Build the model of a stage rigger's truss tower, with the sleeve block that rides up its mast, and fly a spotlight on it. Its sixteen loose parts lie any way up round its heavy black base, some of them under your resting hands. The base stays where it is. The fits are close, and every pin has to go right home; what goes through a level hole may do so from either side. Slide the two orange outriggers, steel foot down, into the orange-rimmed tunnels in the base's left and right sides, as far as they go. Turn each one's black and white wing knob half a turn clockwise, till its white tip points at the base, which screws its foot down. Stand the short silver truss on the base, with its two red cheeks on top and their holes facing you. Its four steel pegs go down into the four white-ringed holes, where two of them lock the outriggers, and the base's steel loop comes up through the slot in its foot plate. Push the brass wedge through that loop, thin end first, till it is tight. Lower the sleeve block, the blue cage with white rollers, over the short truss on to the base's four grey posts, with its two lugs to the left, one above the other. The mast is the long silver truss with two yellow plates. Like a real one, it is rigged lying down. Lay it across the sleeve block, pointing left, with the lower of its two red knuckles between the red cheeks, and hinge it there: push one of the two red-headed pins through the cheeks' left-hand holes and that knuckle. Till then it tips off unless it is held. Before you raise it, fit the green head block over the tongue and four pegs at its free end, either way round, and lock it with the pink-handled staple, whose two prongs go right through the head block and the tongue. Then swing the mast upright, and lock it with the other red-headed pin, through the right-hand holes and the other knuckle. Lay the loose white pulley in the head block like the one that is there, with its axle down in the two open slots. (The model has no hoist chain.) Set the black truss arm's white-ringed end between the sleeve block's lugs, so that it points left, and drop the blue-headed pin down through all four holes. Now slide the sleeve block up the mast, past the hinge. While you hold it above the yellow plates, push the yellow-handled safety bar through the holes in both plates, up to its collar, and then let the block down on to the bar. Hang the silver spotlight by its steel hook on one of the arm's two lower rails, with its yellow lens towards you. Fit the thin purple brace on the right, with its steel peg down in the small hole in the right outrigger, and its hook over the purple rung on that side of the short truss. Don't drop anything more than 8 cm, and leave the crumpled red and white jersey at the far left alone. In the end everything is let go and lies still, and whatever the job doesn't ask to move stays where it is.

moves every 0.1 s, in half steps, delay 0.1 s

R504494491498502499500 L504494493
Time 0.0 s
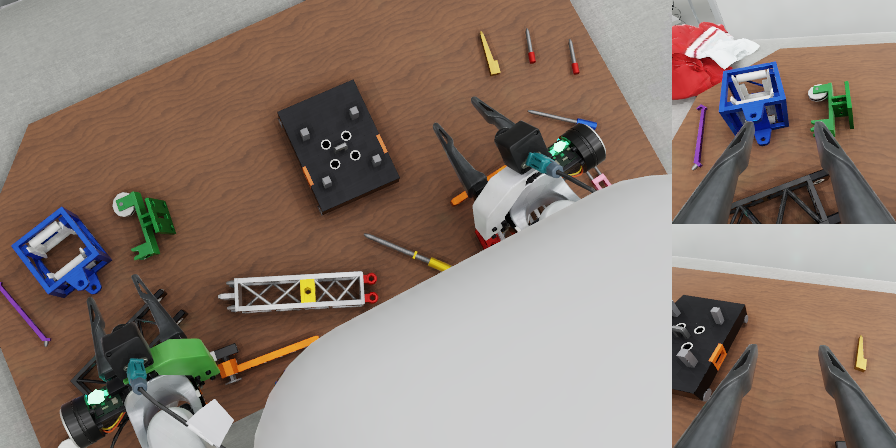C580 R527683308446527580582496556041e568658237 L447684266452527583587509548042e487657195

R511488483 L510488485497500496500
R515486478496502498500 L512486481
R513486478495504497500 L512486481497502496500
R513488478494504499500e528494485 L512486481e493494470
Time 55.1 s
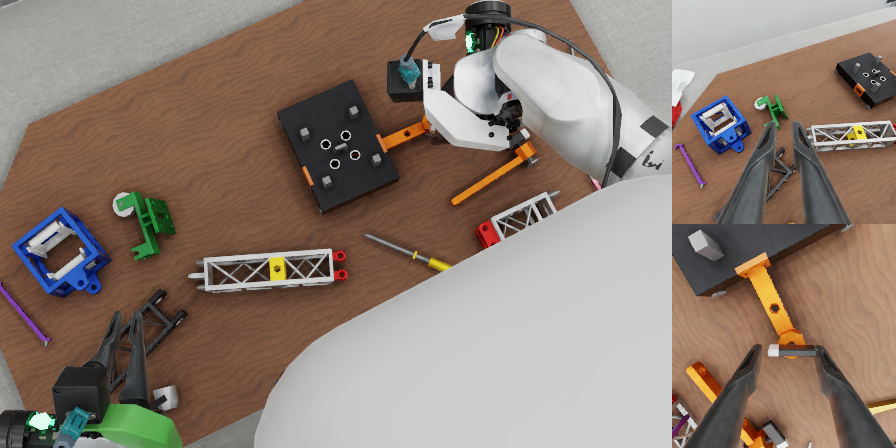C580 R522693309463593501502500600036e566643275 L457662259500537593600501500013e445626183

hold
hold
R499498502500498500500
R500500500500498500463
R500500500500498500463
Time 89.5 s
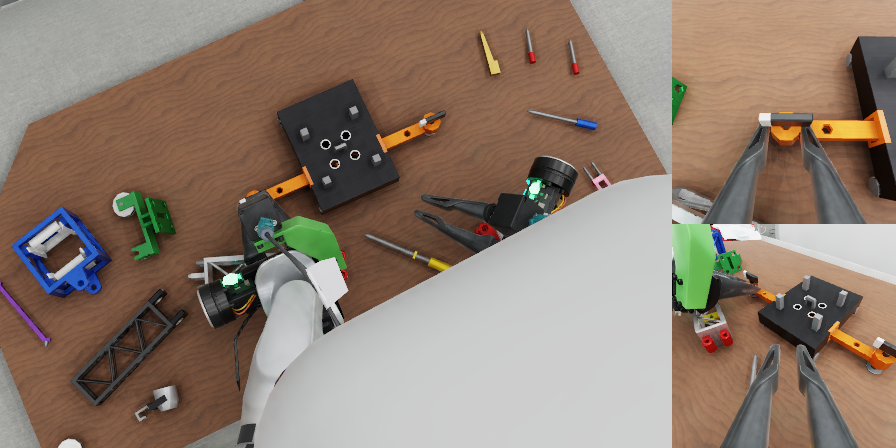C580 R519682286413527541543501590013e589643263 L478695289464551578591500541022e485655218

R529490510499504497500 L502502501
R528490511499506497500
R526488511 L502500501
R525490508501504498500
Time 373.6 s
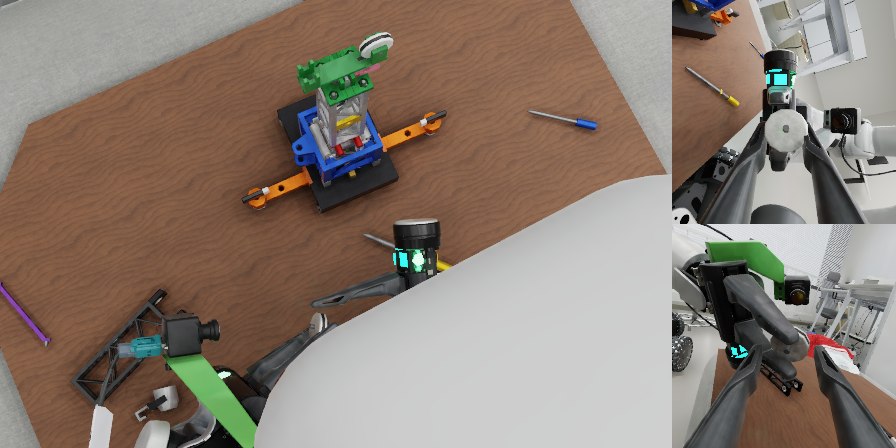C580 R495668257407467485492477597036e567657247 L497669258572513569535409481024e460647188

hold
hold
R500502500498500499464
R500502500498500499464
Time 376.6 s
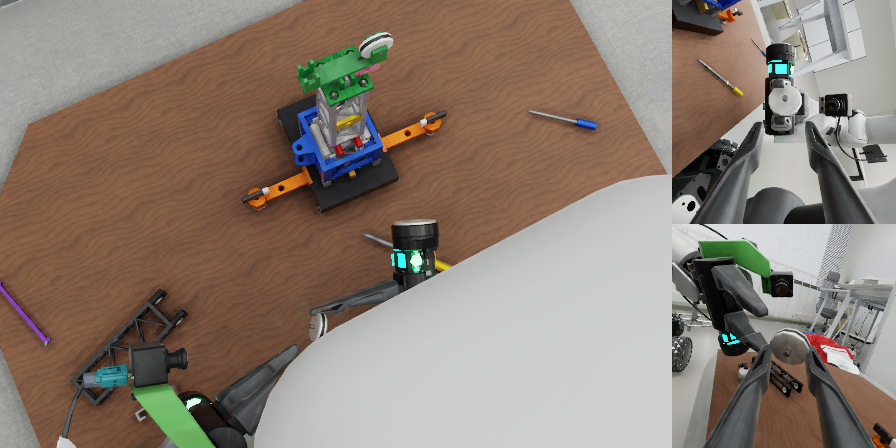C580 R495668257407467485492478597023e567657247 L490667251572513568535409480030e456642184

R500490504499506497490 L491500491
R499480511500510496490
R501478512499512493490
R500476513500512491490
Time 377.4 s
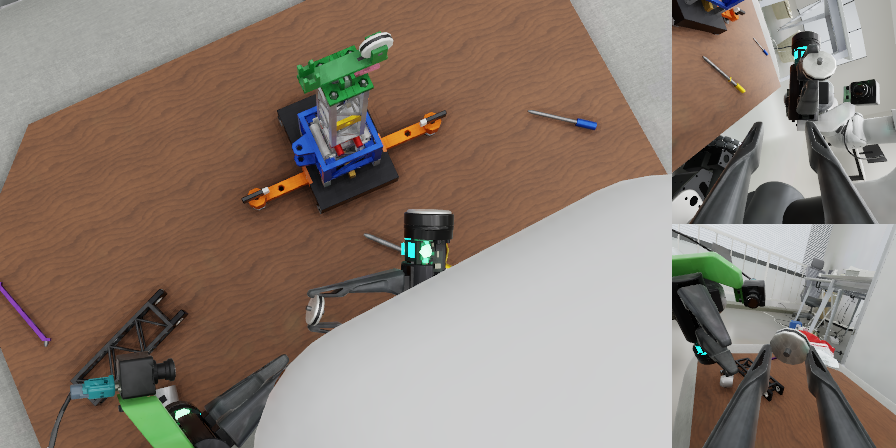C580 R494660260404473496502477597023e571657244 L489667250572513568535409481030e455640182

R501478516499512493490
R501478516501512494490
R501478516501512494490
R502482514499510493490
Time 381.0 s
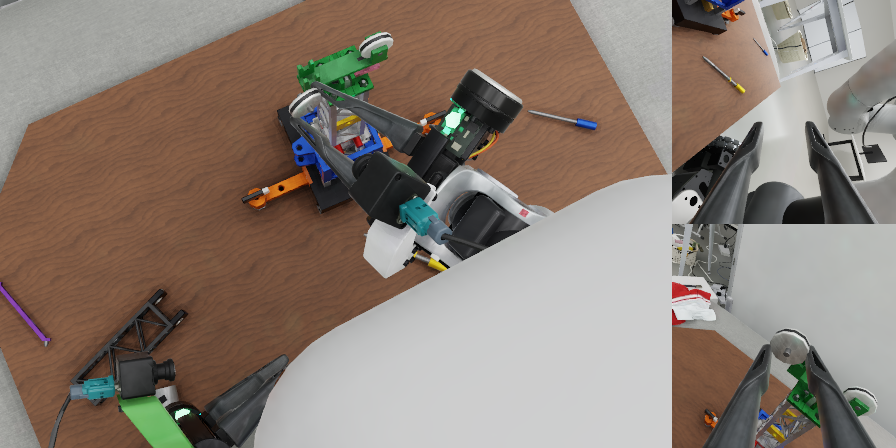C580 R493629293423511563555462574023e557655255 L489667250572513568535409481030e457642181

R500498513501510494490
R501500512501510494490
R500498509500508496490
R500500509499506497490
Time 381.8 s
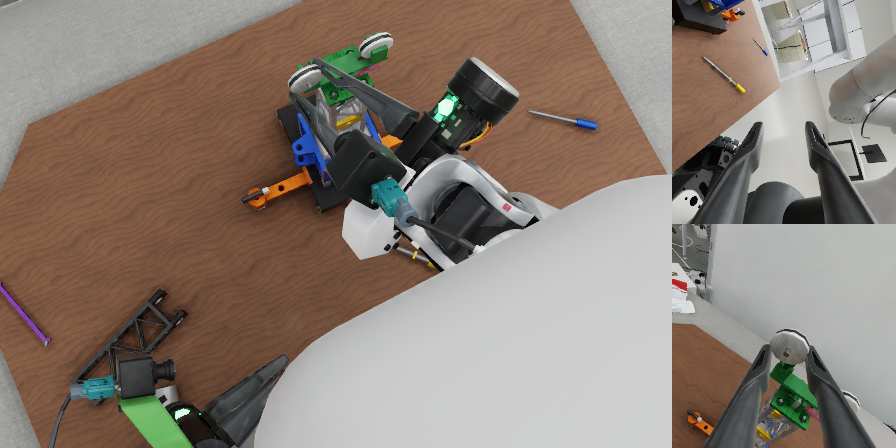C580 R493628296431515570560458568023e555653260 L489667250572513568535409481030e457642181

R501504507500508496490
R501504507500508496490
R501504507499506497490
R499504506499506497490
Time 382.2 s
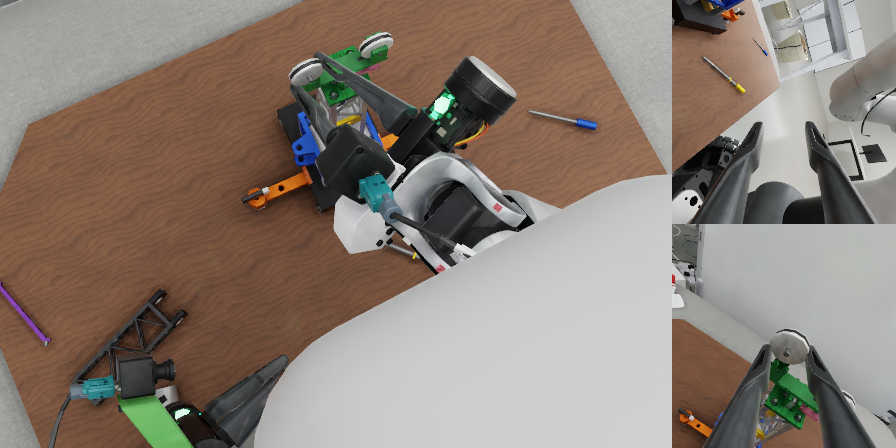C580 R493629298434516574562456565023e555652261 L489667250572513568535409481030e458642181

R501504507499506497490
R501502507499506497490e502492514 Le508506497
R501502507500508496490e501492516 Le510506498
R501504507500506496490
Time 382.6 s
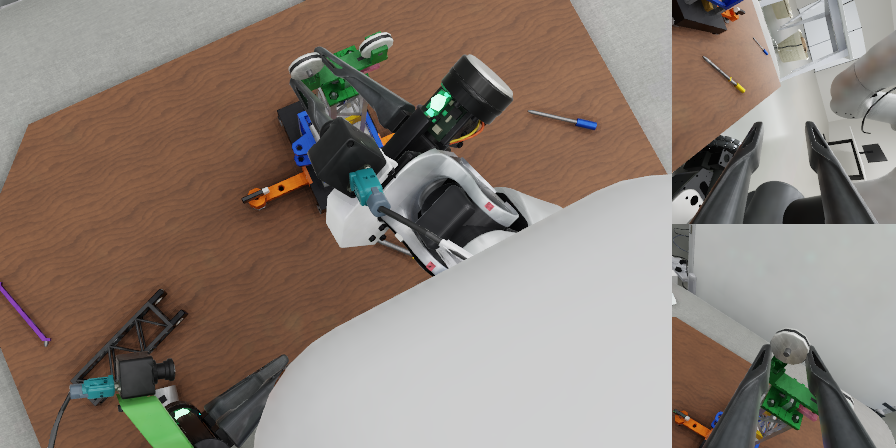C580 R493629299438518576564455563023e555652262 L489667250572513568535409481030e458642181

R500504504
hold
hold
hold
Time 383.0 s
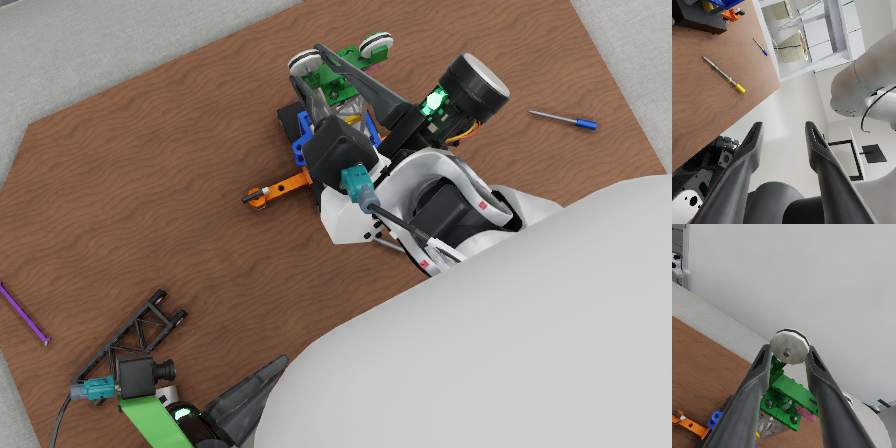C580 R493629300439519577564454561023e554651263 L489667250572513568535409481030e458642181

hold
hold
R501502503
R501504503499502497490
R501506503
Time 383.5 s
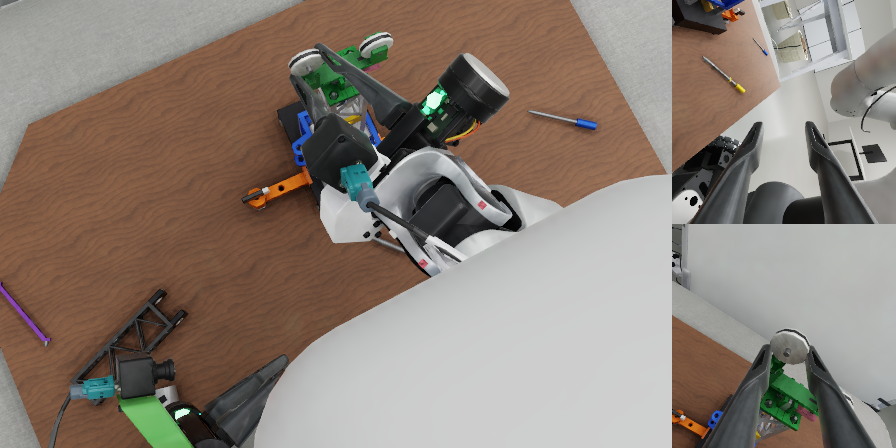C580 R493630300440519578564454561023e554651263 L489667250572513568535409481030e459643181

hold
hold
hold
R500504500
R500504500
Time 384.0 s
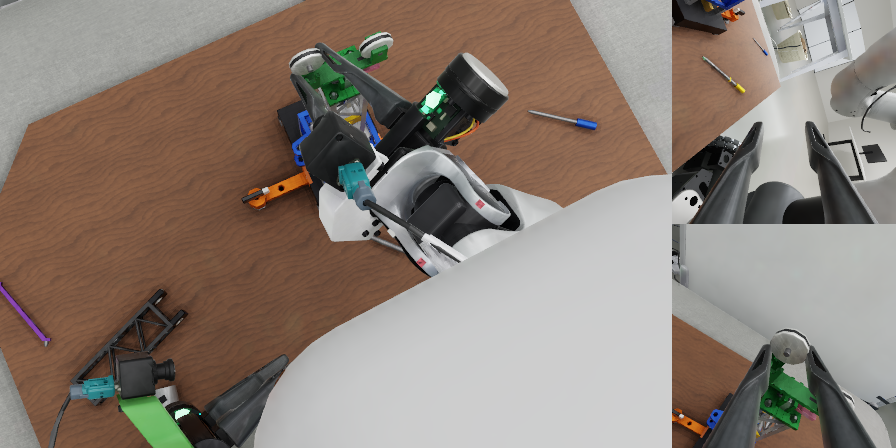C580 R493630300440520578564453561023e554651263 L489667250572513568535409481030e459643181

R502504501
R502504501
R500504500
R500504500
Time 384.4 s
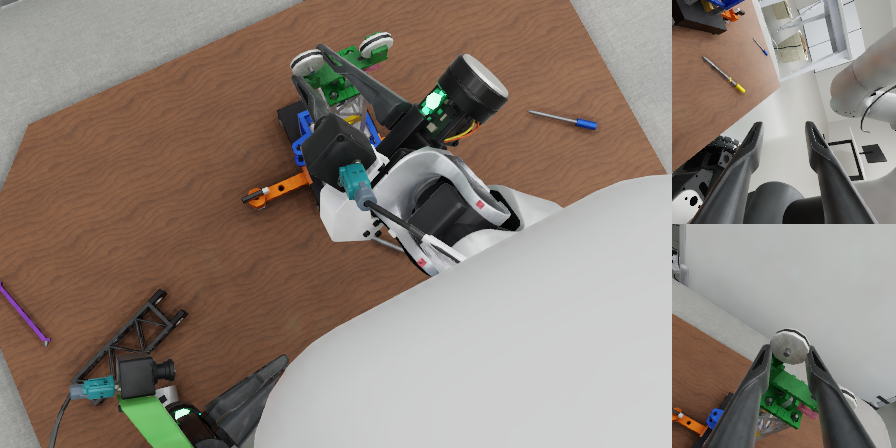C580 R493631300440520578564453561023e555651263 L489667250572513568535409481030e459643181

R500504500
R500506500e507496508
R500506500e507496508
R500504500
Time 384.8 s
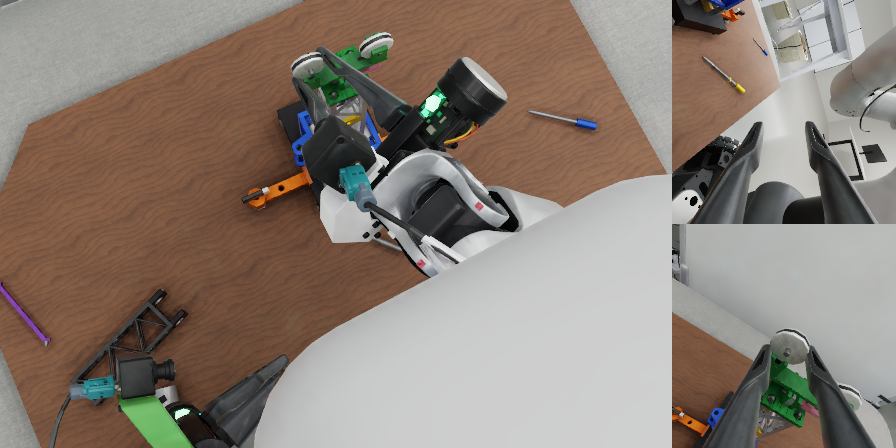C580 R494632300440520578564454561023e556651264 L489667250572513568535409481030e459643181

hold
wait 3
R500502500
R498504499
R498504499
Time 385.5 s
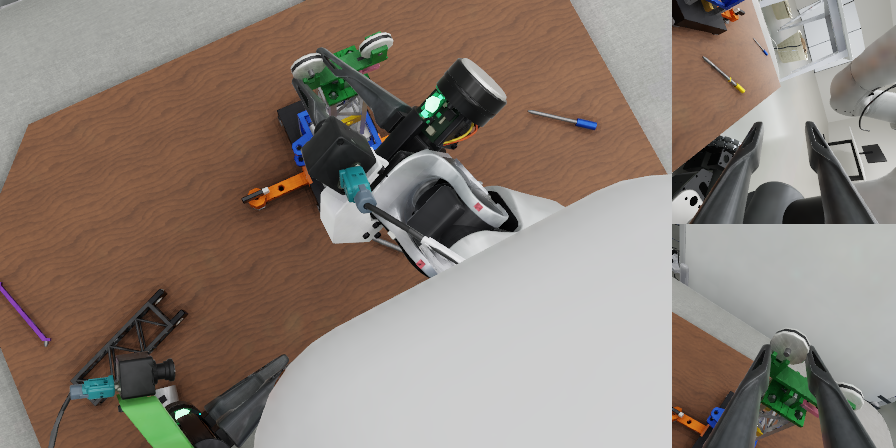C580 R493633300440520578564453561023e556651264 L489667250572513568535409481030e459643181

R501504498
R501506498
R500506500
R500506500
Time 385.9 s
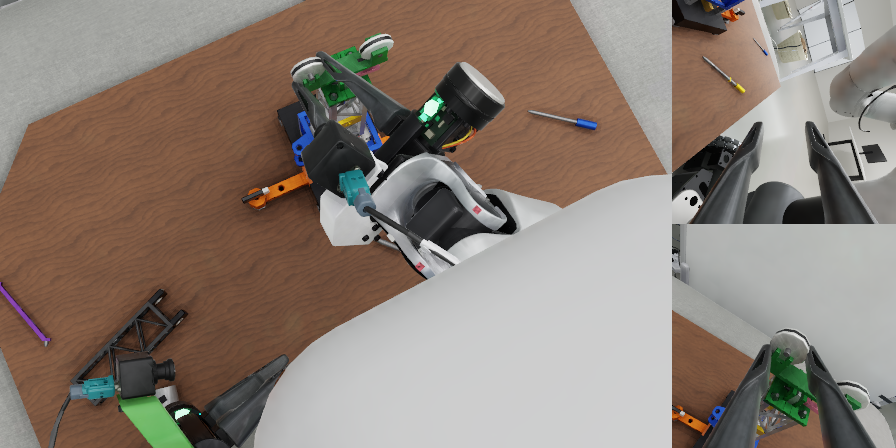C580 R493634300440520578564453561023e556651263 L489667250572513568535409481030e459643181

R500506500
R500508500
R500508500
R502506501
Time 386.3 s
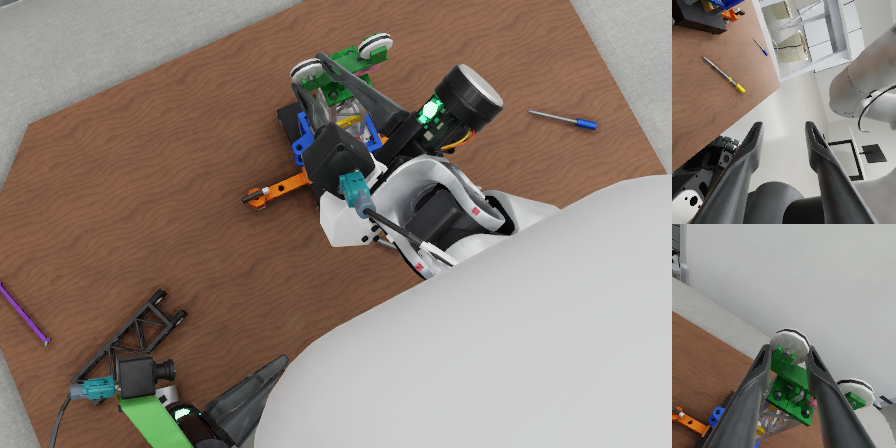C580 R493634300440519578564454561023e557652263 L489667250572513568535409481030e459643181

R502506501
R500504500
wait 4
R500504500498500499514
R500504500498500499511
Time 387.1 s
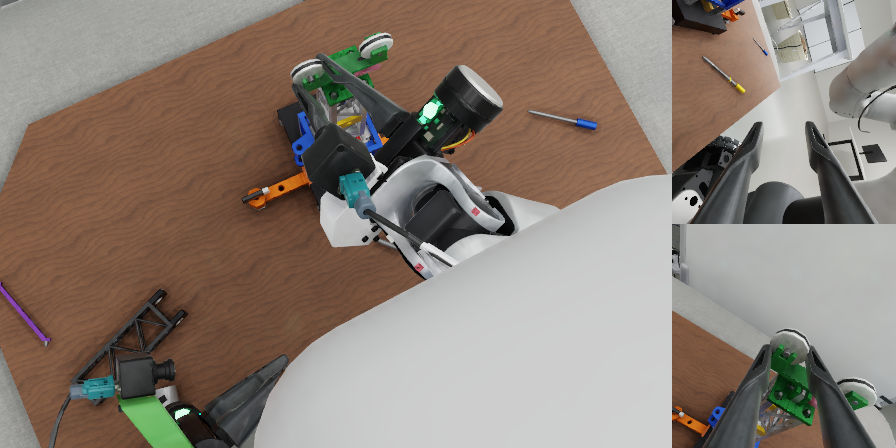C580 R493635300440519578564453561024e557652263 L489667250572513568535409481030e459643181

R500500500500500500509
R500496500
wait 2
R504496495
R506496492
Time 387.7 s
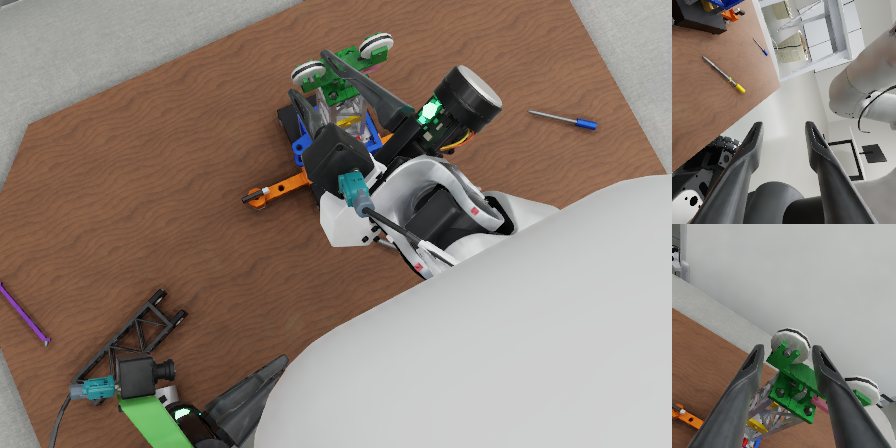C580 R494635300440520578564454561033e557652263 L489667250572513568535409481030e459643181

R507500490
R507500490
R506500492
R505500494
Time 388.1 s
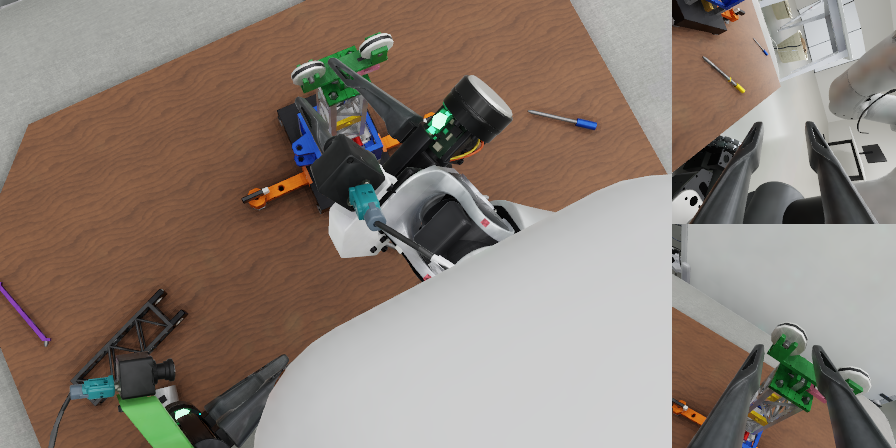C580 R495634298440519578564454561033e558652262 L489667250572513568535409481030e459643181

R505500494
R505500494
R505500494
R504500495
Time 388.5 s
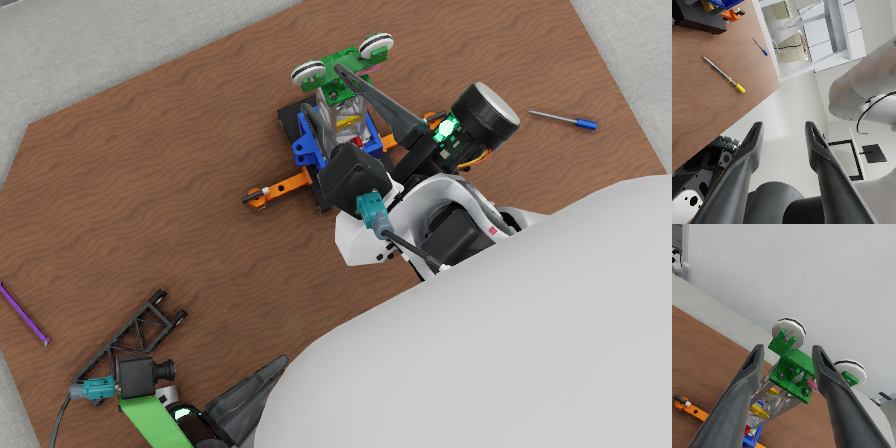C580 R496634297440519578564454561033e559653262 L489667250572513568535409481030e459643181

R504500495
R504500495
R504502495
R504502495
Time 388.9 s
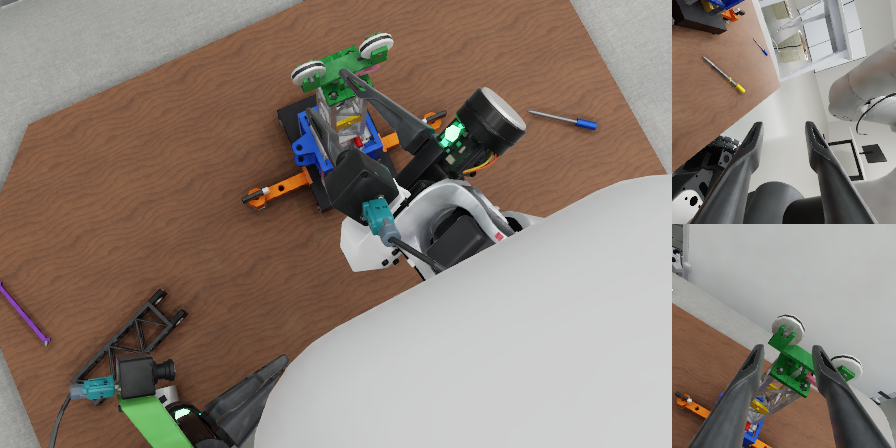C580 R497634296440519578564454561033e559653261 L489667250572513568535409481030e459643181

R504500495
R504500495
R503500495
R503500495
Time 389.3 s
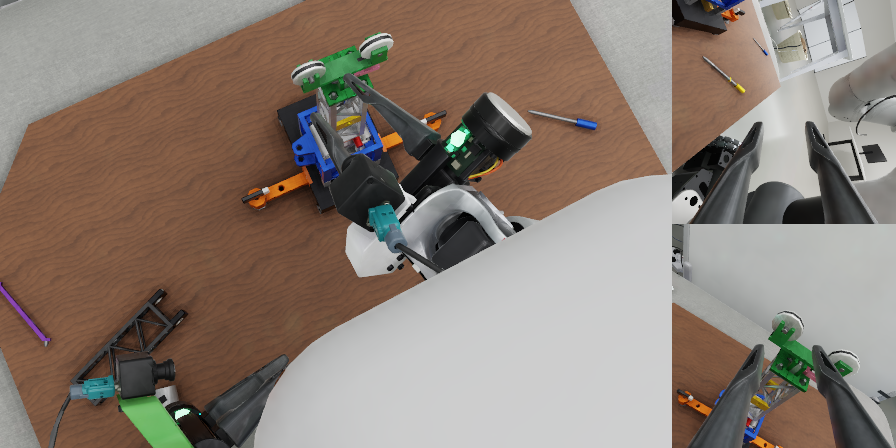C580 R497633295440519578564454561033e560653261 L489667250572513568535409481030e459643181

R503500495
R501502498
hold
hold
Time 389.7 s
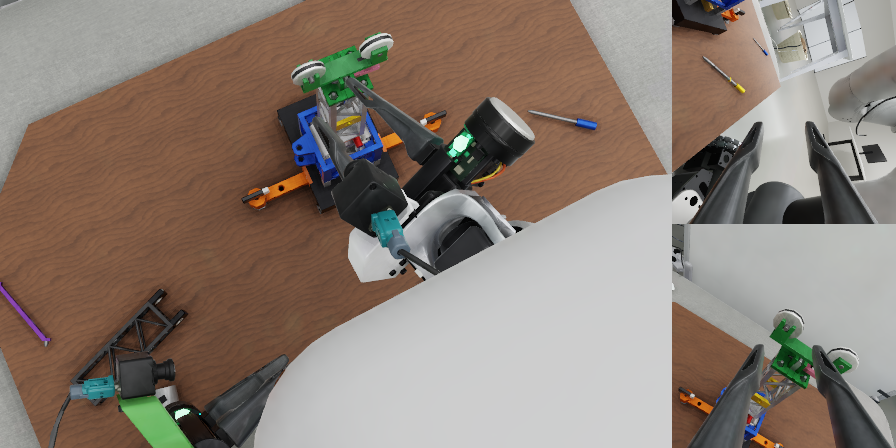C580 R498633294440519578564454561033e560653260 L489667250572513568535409481030e459643181

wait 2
R507502499507500499487
R513502495514500498487
R520506492525500494492
R524506492532500494500
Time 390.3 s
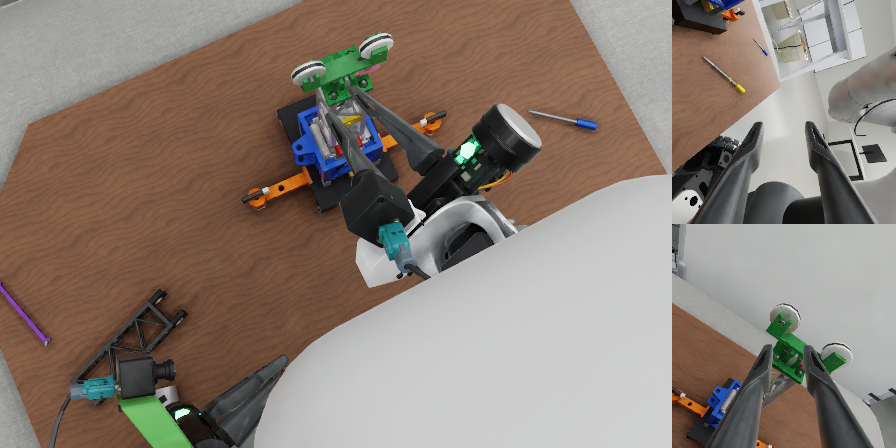C580 R500634294441514579564448557021e563653260 L489667250572513568535409481030e459643181

R516506495520500496500
R515506496521498494500
R522504495530496493500
R518506495519498494500
